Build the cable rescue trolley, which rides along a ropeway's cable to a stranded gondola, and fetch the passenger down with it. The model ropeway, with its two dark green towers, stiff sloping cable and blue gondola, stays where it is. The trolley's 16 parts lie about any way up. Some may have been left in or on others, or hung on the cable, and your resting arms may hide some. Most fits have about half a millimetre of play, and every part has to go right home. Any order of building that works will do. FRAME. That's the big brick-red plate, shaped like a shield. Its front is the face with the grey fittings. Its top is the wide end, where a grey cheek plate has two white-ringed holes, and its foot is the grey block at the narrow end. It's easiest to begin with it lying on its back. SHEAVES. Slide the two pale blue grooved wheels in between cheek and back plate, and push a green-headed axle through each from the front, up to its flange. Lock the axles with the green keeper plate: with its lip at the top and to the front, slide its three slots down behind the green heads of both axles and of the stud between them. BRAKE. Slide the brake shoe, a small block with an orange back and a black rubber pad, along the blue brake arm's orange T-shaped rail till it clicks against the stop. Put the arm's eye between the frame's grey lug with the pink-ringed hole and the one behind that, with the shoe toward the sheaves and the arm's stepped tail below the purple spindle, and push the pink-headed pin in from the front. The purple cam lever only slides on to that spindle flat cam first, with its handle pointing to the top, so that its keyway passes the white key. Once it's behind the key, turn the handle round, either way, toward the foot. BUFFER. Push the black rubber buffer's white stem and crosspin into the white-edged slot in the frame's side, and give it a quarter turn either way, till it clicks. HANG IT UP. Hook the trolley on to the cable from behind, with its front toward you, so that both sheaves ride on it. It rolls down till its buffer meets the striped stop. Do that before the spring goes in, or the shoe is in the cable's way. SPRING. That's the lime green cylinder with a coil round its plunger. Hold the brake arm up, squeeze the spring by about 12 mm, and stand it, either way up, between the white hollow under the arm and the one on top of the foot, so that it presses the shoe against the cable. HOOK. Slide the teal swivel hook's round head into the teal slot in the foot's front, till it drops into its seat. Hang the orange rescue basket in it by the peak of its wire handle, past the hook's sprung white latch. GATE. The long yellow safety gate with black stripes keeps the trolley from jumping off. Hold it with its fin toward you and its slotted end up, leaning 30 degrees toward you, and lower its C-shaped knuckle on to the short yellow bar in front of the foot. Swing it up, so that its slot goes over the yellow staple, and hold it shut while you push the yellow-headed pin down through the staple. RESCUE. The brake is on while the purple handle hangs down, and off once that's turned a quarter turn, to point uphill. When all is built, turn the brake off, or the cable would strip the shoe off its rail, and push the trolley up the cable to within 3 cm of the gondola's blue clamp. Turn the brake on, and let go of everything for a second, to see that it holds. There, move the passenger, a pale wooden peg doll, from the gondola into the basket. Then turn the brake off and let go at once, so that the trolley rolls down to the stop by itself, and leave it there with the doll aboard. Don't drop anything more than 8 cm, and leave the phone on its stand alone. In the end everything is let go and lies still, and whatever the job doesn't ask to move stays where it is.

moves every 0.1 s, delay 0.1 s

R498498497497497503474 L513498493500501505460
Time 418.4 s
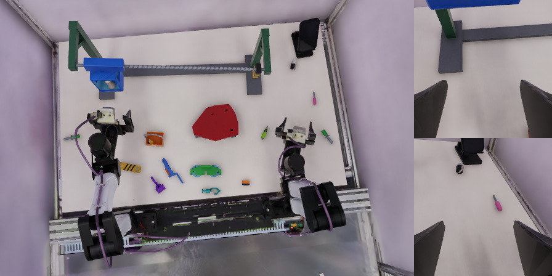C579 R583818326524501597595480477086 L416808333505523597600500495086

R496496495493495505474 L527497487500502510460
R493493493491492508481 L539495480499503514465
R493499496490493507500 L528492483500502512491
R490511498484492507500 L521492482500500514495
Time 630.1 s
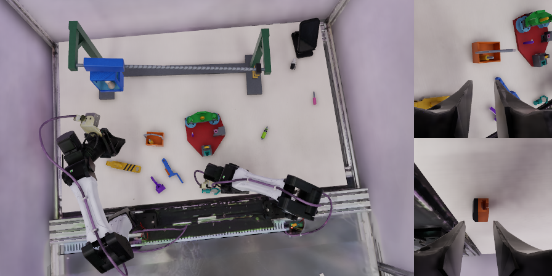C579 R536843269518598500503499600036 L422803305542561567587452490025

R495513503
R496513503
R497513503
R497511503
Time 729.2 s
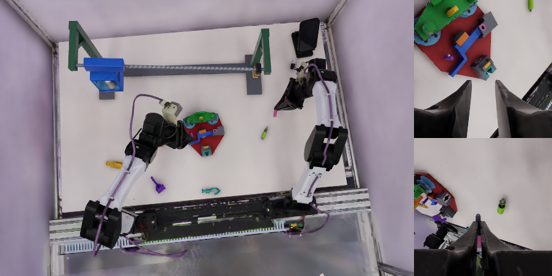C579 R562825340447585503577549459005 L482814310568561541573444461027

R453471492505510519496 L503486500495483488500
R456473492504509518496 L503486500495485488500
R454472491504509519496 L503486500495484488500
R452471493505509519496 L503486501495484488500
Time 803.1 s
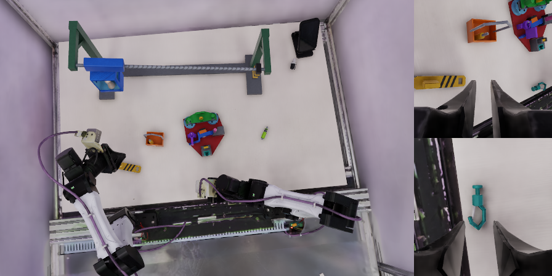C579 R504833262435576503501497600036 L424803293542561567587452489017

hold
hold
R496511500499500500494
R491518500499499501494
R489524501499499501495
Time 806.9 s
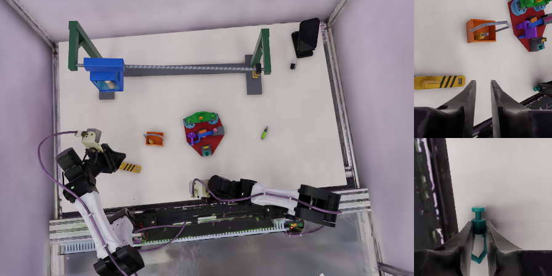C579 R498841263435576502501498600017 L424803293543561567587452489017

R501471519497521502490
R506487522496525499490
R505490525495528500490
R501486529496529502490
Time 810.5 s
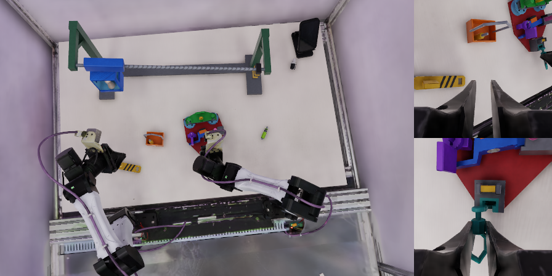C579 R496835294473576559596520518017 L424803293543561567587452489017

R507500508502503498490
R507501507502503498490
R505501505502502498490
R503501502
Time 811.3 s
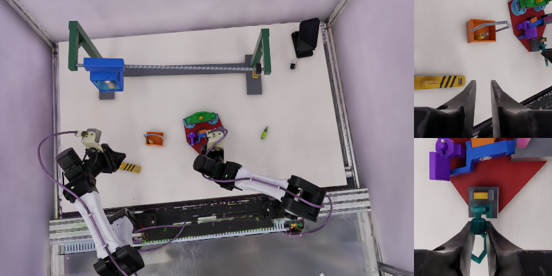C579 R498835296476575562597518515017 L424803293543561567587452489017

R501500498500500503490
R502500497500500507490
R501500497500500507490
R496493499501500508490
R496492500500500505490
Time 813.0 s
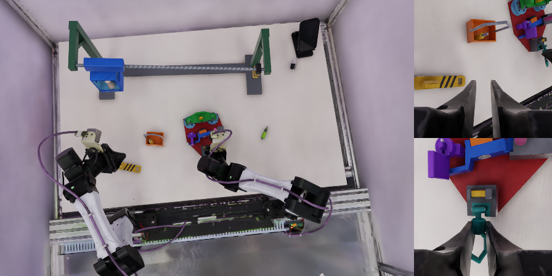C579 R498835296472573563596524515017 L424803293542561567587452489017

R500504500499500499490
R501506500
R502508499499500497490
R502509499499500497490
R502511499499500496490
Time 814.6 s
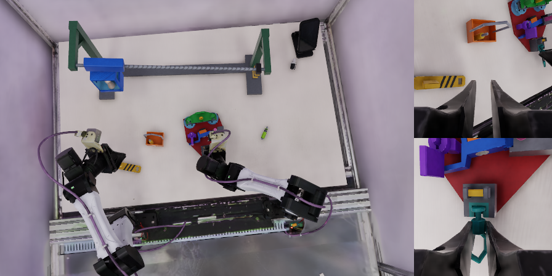C579 R499838295473574561596522515017 L424803293542561567587452489017

R502501499
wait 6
R501503500
R501505500
R501507500
R501510499
R501511499
R501511499
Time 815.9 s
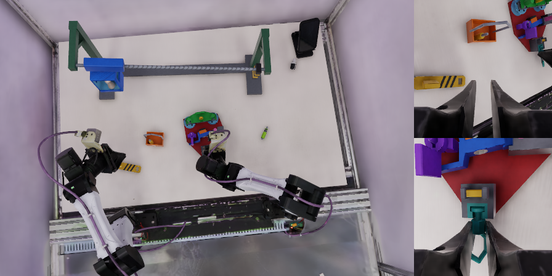C579 R499840295474575561597521515017 L424803293542561567587452489017

R501511500
R502512500
R501510500
R501507500
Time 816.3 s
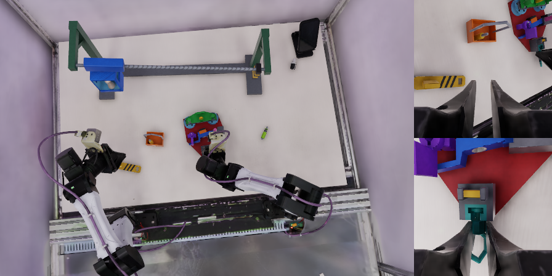C579 R499842295474575561597521515017 L424803293542561567587452489017

R501505500
R501504500
R501504500
R501503500
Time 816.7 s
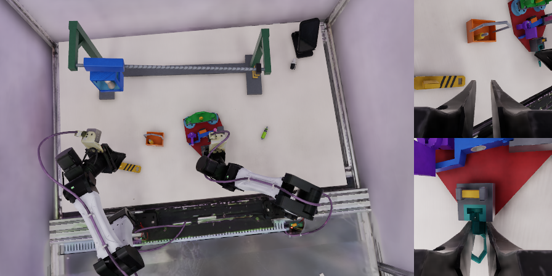C579 R499843295474575561597521515017 L424803293542561567587452489017

R501503500
R501502500
R501502500
R501502500
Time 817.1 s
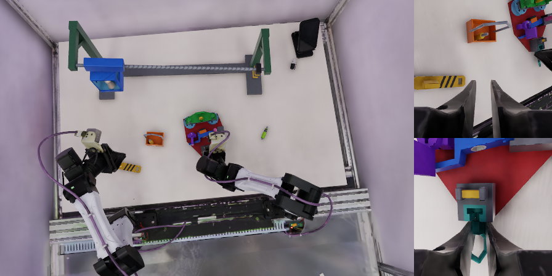C579 R499843295474575561596522515017 L424803293542561567587452489017

R501502500
R501502499500500499514
R501502500500500499512
R501502500500500499511
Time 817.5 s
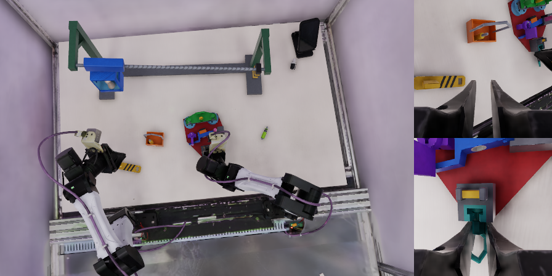C579 R499843295474575561597521515022 L424803293542561567587452489017

R500498501
R497494501
R497494501
R500480493
R503466485
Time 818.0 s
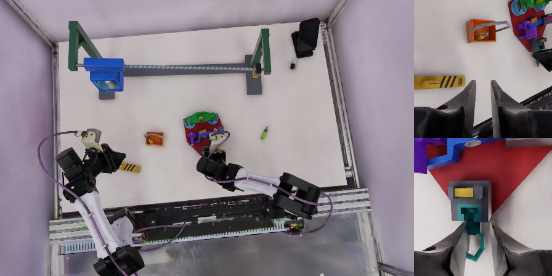C579 R500845295475576560597520515028 L424803293542561567587452489017

R506452478
R507444475501501503500
R505457485501502503500
R506476493500503501500
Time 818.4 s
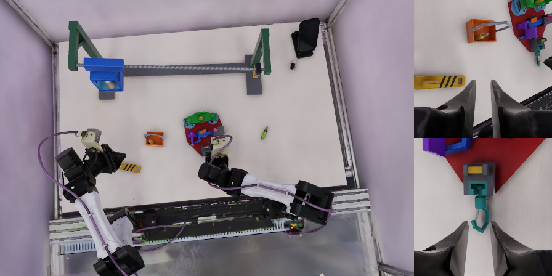C579 R501833289472575560596522518028 L424803293542561567587452489017

R505492499500503499500
R502496500
R498494501
R497493502501502501500
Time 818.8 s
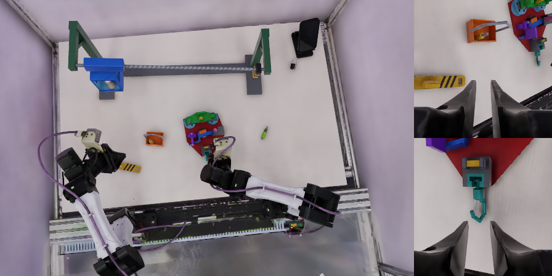C579 R503831287474576560596520517028 L424803293542561567587452489017

R496493502501502502500
R496494501
R497498500
hold
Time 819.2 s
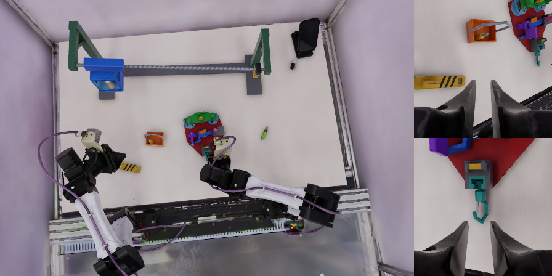C579 R502829288474575561597521515028 L424803293542561567587452489017

hold
hold
hold
R511501510502502499516
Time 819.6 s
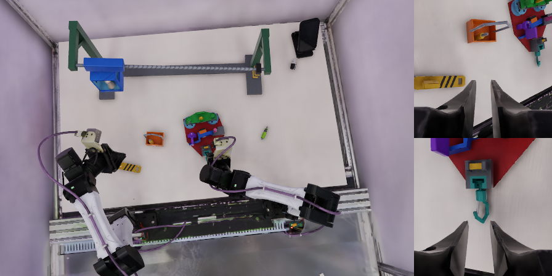C579 R502829288474575561596522515028 L424803293542561567587452489017

R523502520505504497516
R534503529507505496512
R531504525506504496500
R532503525507503496500
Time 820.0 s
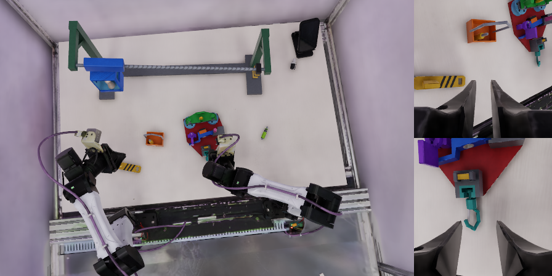C579 R507830292478574564597520511044 L424803293542561567587452489017

R531503526508502496500
R538505530509503495500
R531504524507502496500
R529502524508502496500
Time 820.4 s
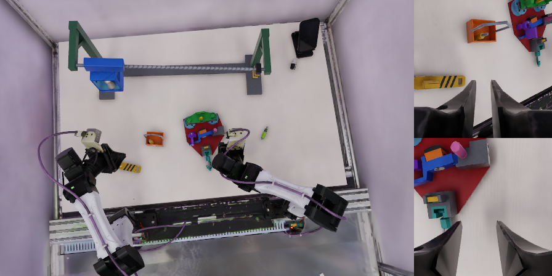C579 R517831300484571569599516506044 L424803293542561567587452489017

R529502524508502496500
R536504529509503495500
R529503523507502496500
R527501523508501496500 L514505502497499502540
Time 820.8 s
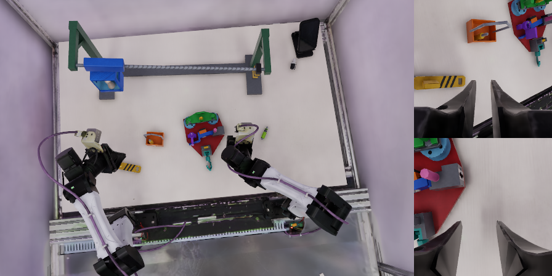C579 R525831307490567574599512502044 L424803293542561567587452489017

R527501524508501496500 L528510504495498505540
R535502528509502495500 L540515505494497507533
R529502523508502496500 L530515503495495505507
R526501523508500496500 L524519505493491505500
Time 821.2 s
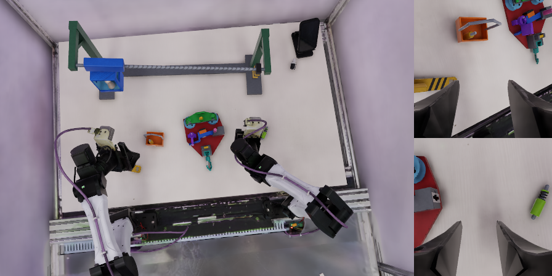C579 R536833316498562578600507496044 L436805293543566562589456485061

R525500526509500497500 L523521508492489506500
R531501531509501496500 L533524508491490508500
R524503523506500497500 L524521507493491506500
R519504524506498497500 L520522509493488507500
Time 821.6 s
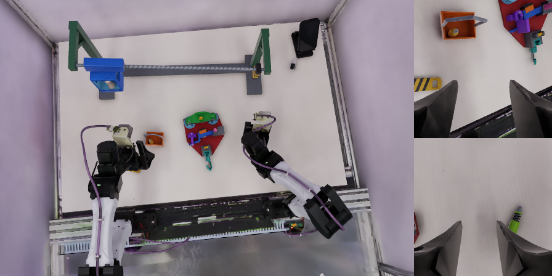C579 R545832324506556583599504491044 L447808293537572558592461489061

R517505526506498497500 L521523510493487508500
R522507532506498497500 L532525510493489509500
R518506524504498498500 L524518509495491507500
R516503525505497498500 L521513513497489507500
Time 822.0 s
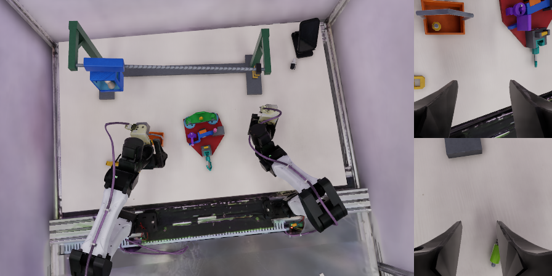C579 R551833331510553584599501487044 L455815293530580552594467496061

R514500528507497498500 L525507516499489507500
R519501536508498497500 L535509516498491508500
R514499530507498498500 L528509511499493506500
R512492534509497499500 L525510511498491506500
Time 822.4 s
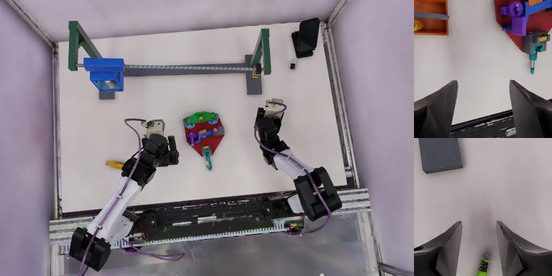C579 R560838339516551584598496483044 L466819295521585547597475502061

R512487538511497500500 L526510511498491507500
R517488544511498499500 L536511512497491509500
R514491534509498499500 L526513506496494508500
R513491534509497498500 L522515502495493509500
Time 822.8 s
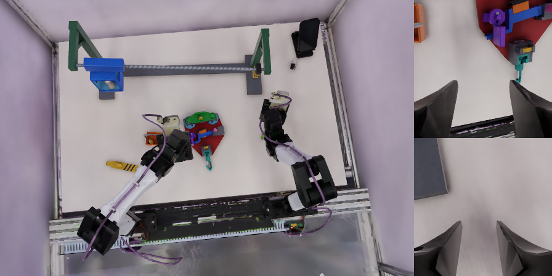C579 R566837349520546586598496479044 L478822299515588546598480506061

R513490536510497498500 L521515502495492510500
R519491543511498497500 L531516504494493511500
R516492533509498498500 L523516500495495510500
R516491533509498498500 L520517498494494511500
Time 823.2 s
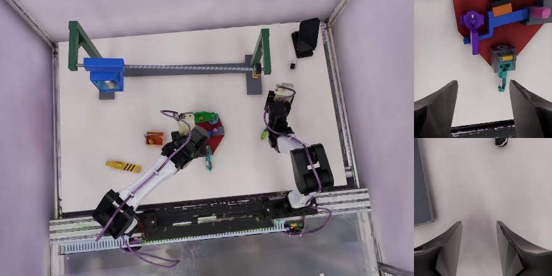C579 R571838357523542588597494477044 L487825301510590542598485510061

R515489535510497498500 L519516498494493512500
R518489540511498497500 L527515501494494512500
R517491532509498497500 L520516497494495511500
R514491527508497497500 L502513492495496510500
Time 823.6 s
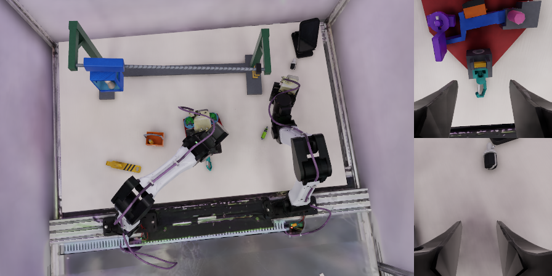C579 R577838366527537589596494474044 L499828303504593537599491514061

R510489524508497498500 L490507492497496509500
R509489525508497498500 L488502494499497507500
R510492521507497498500 L490501496500498506500
R508493518506497498500 L491502497501499506500
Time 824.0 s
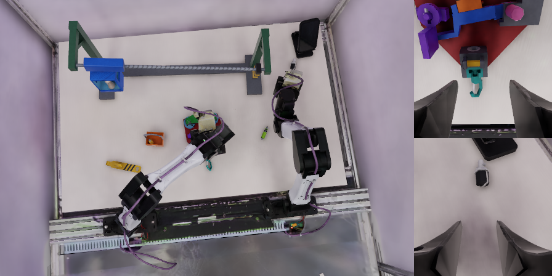C579 R581838373530532590595493471044 L500830302500594534599495516061

R506493515506496498500 L491503497501499506500
R505492514505496498500 L493503498501499505500
R505492513505496498500 L495502497500500504500
R505492514505497498500 L497502498
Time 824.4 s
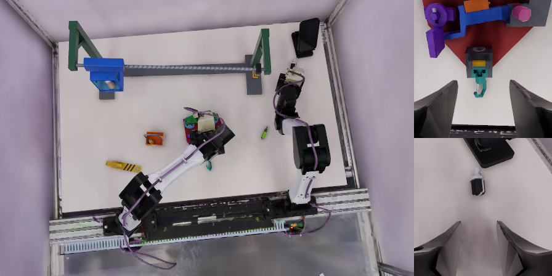C579 R583838376531531590595492470044 L498830301496594535599498517061

R505492513505497499500 L498502499
R503493510505496499500 L500502500
R502493507504496499500 L501502500
R501493506504496499500
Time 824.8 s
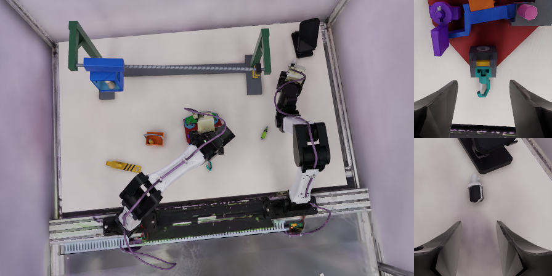C579 R584838377531529590595492470044 L497831301494594534599500517061

R500493506504496499500
R500493506504496499500
R500493506504496499500
R500494505503496499500
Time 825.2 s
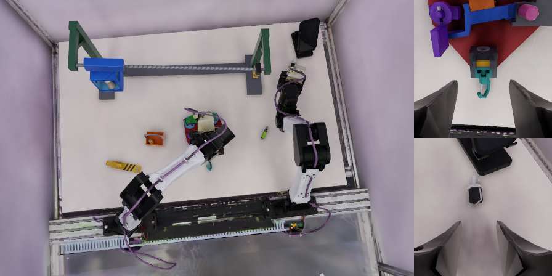C579 R585837378530528591595492471044 L497831301494594534599500517061

R499495503502497499500
R499497502
hold
hold
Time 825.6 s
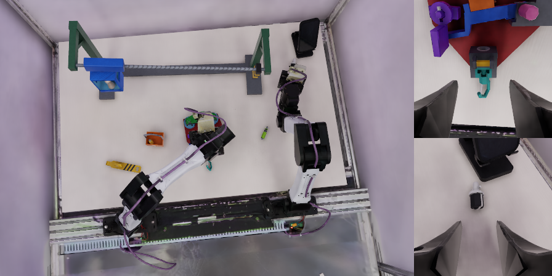C579 R584836379528526592596492473044 L497831301494594534599500517061

hold
hold
R503505507495499504492
R505509514489497507492
R508513520485496510494
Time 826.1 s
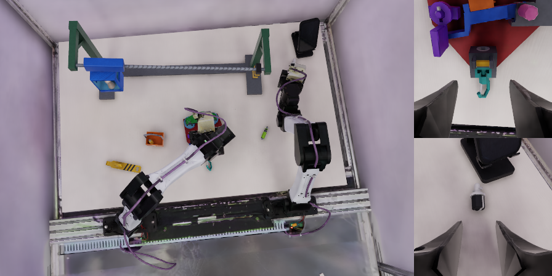C579 R585835382527527593596493475037 L497831301494594534599500517061

R507521516482496511500
R502529506482496510500
R497534500483497508500
R495533498487498506500
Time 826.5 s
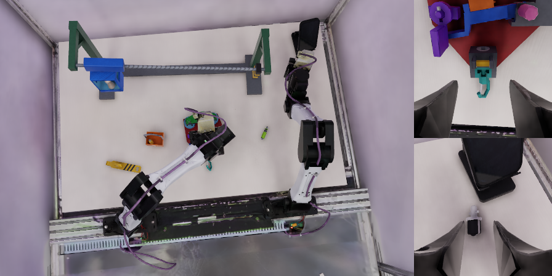C579 R589835389522535591597496477036 L497831301494594534599500517061

R496526499491499505500
R498520501493500504500
R500515502495500504500
R500510502496501503500
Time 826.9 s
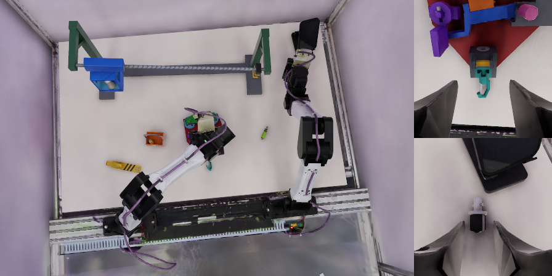C579 R588841390519543588598497480036 L497831301494594534599500517061

R501510501497501503500
R500511501497501503500
R500510501497501503500
R500509499497501503500
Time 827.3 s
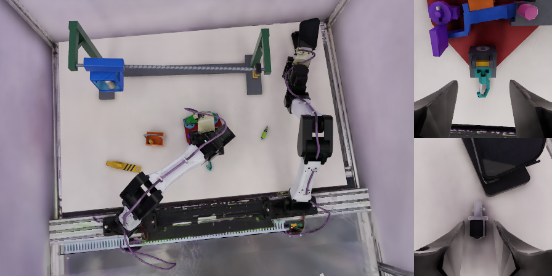C579 R588842392519543588598497480036 L497831301494594534599500517061

R500507497498501503500
R500506497498501503500
R500506497498502502500
R500506497498502502500
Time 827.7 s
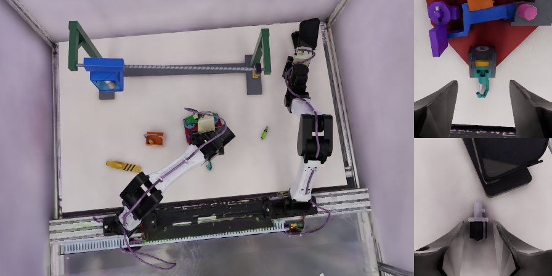C579 R588843392519544588598498480036 L497831301494594534599500517061

R500506497498502502500
R500505497
R500503498
R500502499
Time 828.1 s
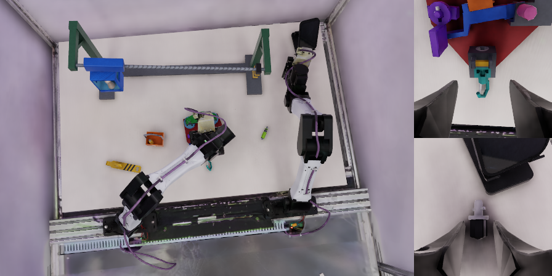C579 R588844391519545587598499479036 L497831301494594534599500517061

hold
hold
hold
R500500500500500499464
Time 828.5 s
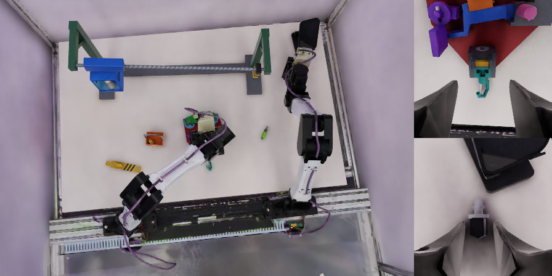C579 R588844391519546587598500479036 L497831301494594534599500517061

R500499500500500499464
R501500500500500499477
R500500500500500500482
R500499500500500500482
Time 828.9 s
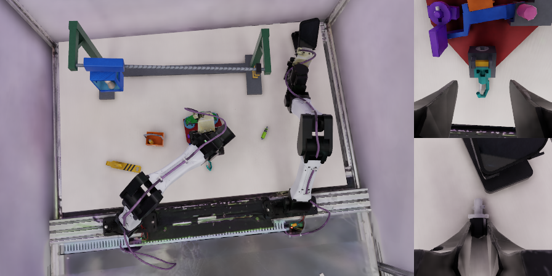C579 R588844391519546587598500479019 L497831301494594534599500517061

R500499500500500500482
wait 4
L498511504500499500492
L497520506500499500492
L495527508500499500494
L492530505
L491528504
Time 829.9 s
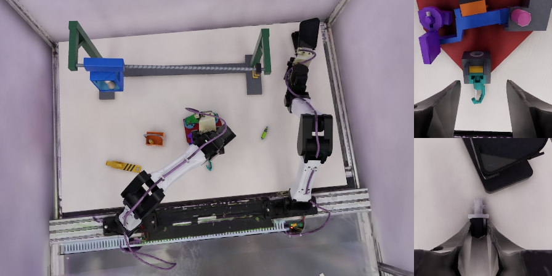C579 R588844391519546587598500479019 L499834302496593535599498517054

L491523505
L492520505
L491519504
L491518502
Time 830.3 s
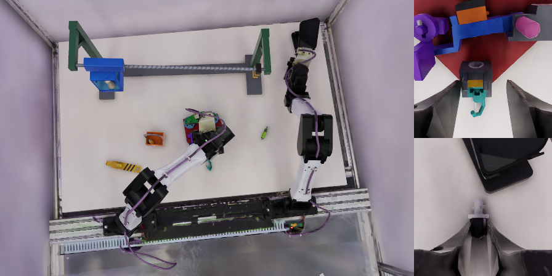C579 R588844391519546587598500479019 L499839304496593536599498517054

L491515501498500502500
L491515501498500502500
L490516501
L490516501
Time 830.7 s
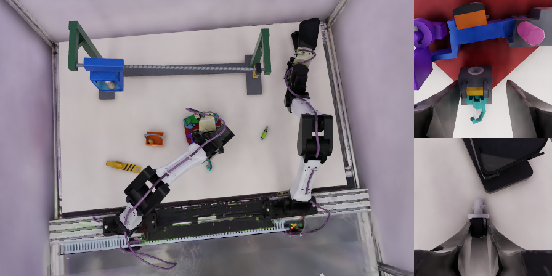C579 R588844391519546587598500479019 L499842304496593535599498516054

L491514501
L491511500
L491509499
L491509499
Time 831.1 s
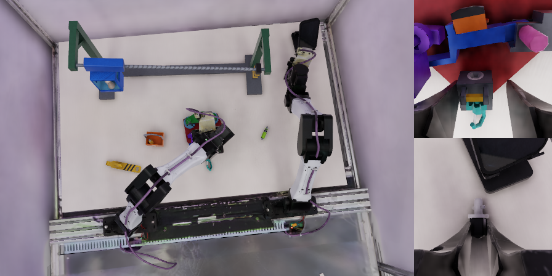C579 R588844391519546587598500479019 L499843305496593535599498516054

L491509499
L491508499
L493505499
L497503499
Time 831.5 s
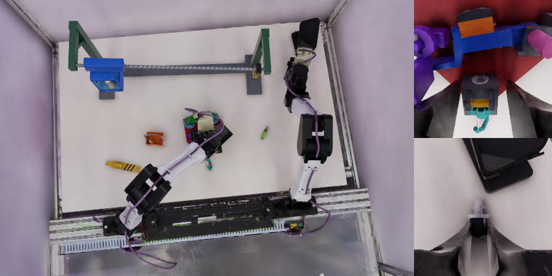C579 R588844391519546587598500479019 L497844305495594535599499517054

L496503499
L499501498
L501500497
L501500497
L501500497
L501500497
L500500497
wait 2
L499500499499500501460
L499500499500500500460
L500500499500500500460
